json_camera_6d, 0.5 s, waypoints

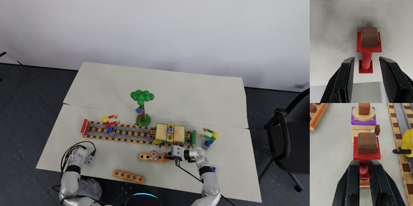R 61 277 1006, -87 19 45, 7 -87 49, 9. L -425 276 1048, -46 22 86, -46 77 -44, 30. Camera 1073, 1 -49 -87
{"right": {"position": [0.061, 0.277, 1.006], "rotation": [-0.485, -0.454, -0.747, 0.068, -0.871, 0.486], "gripper": 0.009}, "left": {"position": [-0.425, 0.276, 1.048], "rotation": [0.763, 0.595, 0.253, -0.458, 0.774, -0.436], "gripper": 0.030}}

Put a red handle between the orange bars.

{"right": {"position": [0.062, 0.277, 1.006], "rotation": [-0.481, -0.449, -0.752, 0.058, -0.873, 0.484], "gripper": 0.000}, "left": {"position": [-0.426, 0.278, 1.053], "rotation": [0.761, 0.599, 0.249, -0.463, 0.770, -0.440], "gripper": 0.030}}
